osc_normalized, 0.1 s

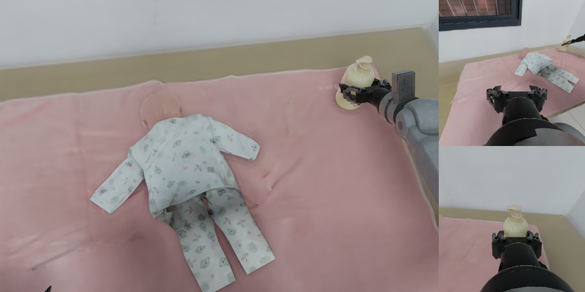R 752 -435 91, 81 12 -57, 14 -99 0, 72. L 300 345 173, 78 -20 -59, -28 -96 -4, 102. Camera 90 -2 1002, 49 -5 -87, -11 -99 0

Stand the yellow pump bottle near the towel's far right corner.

[0.000, 0.000, 0.000, -0.004, 0.000, 0.000, 0.40, 0.000, 0.000, 0.000, 0.000, 0.000, 0.000, -1.00]
